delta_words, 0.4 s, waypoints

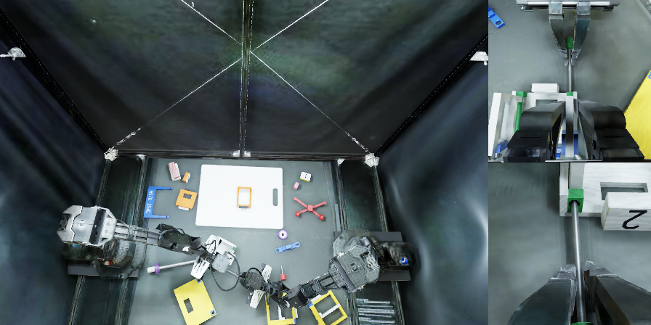R 13 1234 92, -78 49 37, 42 -1 91, 4. L -63 1187 129, 47 85 -23, -44 1 -90, 9. Camera 1254, 2 91 42, 100 -3 0

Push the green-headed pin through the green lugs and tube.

R left 9 away 7 cw 1 close 4 L left 3 down 5 tipleft 1 close 9
